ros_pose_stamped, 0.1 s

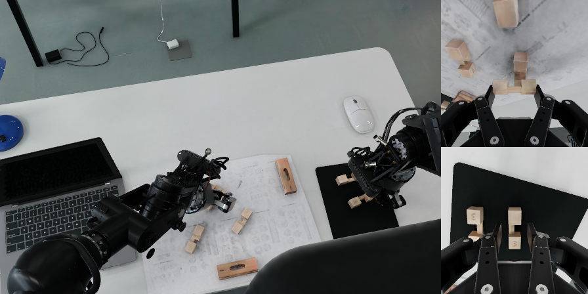R 355 -337 49, 0 0 -100, -97 -23 0, 37. L 421 25 43, 31 -42 -85, 65 75 -12, 65. Camera 85 72 964, 44 -7 -90, -16 -99 0
right_pose: {position: {x: 0.3551, y: -0.3365, z: 0.0488}, orientation: {x: 0.783, y: -0.622, z: -0.001, w: 0.000}}
right_gripper: {position: 0.0374}
left_pose: {position: {x: 0.4211, y: 0.0245, z: 0.0427}, orientation: {x: 0.323, y: 0.907, z: -0.149, w: 0.225}}
left_gripper: {position: 0.0649}

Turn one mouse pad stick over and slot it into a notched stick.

right_pose: {position: {x: 0.3549, y: -0.3365, z: 0.0486}, orientation: {x: 0.783, y: -0.622, z: -0.001, w: 0.000}}
right_gripper: {position: 0.0365}
left_pose: {position: {x: 0.4283, y: 0.0348, z: 0.0432}, orientation: {x: 0.310, y: 0.908, z: -0.178, w: 0.218}}
left_gripper: {position: 0.0502}
